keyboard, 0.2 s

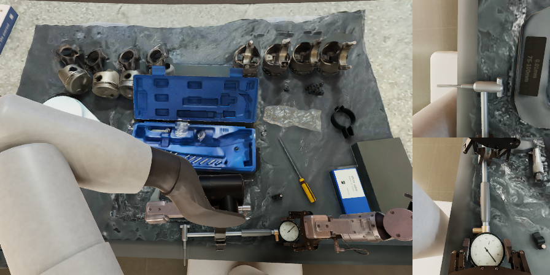R 211 737 29, -69 73 -2, -2 1 100, 54. L 30 745 25, 1 97 -24, -3 24 97, 10. Camera 767, 0 93 36, 100 0 0

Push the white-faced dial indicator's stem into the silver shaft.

R> f5 w1 x24 L> f5 x10
